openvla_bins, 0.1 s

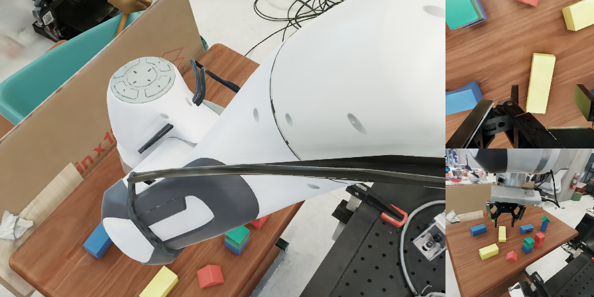R -94 104 832, -3 52 86, -85 44 -29, 64. Camera 836, 0 -51 -86

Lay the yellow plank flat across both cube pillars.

128 129 128 127 128 128 185
